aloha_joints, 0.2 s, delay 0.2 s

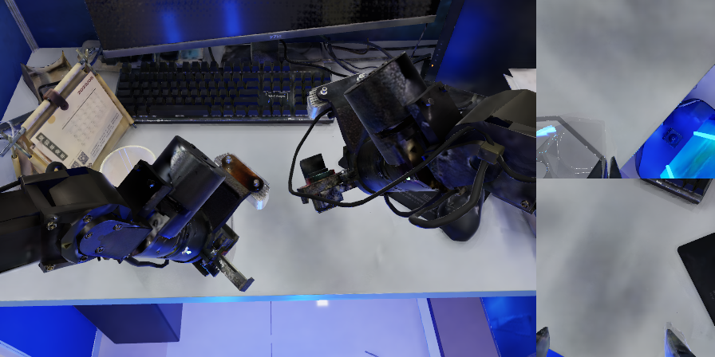R joints 41 72 62 -44 10 16, 274 -115 192, 53 24 -81, 37 -93 -3, 70. L joints -52 80 56 -34 -5 -1, 220 36 124, 34 -37 -86, -76 -65 -3, 4. Camera -41 -6 627, 58 -3 -81, -6 -100 0
[-0.914, 1.394, 0.970, -0.599, -0.090, -0.026, 0.04, 0.720, 1.249, 1.087, -0.774, 0.182, 0.272, 0.80]

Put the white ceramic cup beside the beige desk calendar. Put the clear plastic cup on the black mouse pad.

[-1.013, 1.610, 1.183, -0.585, -0.135, -0.077, 0.00, 0.604, 1.059, 0.985, -0.885, 0.192, 0.274, 0.87]
